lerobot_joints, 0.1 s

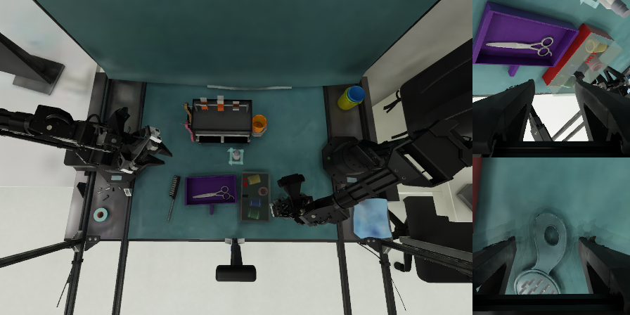R joints 40 11 34 -14 50 125, -170 -201 18, 19 6 -98, 24 -97 -1, 52. L joints -8 -46 49 0 51 -129, -38 222 221, -9 -58 -81, 53 -72 45, 34. Camera -154 5 783, 21 -1 -98, 1 -100 1
{"right_j1.pos": 39.7, "right_j2.pos": 11.3, "right_j3.pos": 34.3, "right_j4.pos": -14.0, "right_j5.pos": 49.5, "right_j6.pos": 125.0, "right_grip.pos": 77, "left_j1.pos": -8.5, "left_j2.pos": -46.3, "left_j3.pos": 49.0, "left_j4.pos": -0.1, "left_j5.pos": 51.2, "left_j6.pos": -129.2, "left_grip.pos": 50}

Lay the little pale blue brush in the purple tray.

{"right_j1.pos": 39.3, "right_j2.pos": 11.6, "right_j3.pos": 34.7, "right_j4.pos": -14.2, "right_j5.pos": 49.4, "right_j6.pos": 125.1, "right_grip.pos": 77, "left_j1.pos": -8.5, "left_j2.pos": -46.3, "left_j3.pos": 49.0, "left_j4.pos": -0.1, "left_j5.pos": 51.2, "left_j6.pos": -129.2, "left_grip.pos": 50}
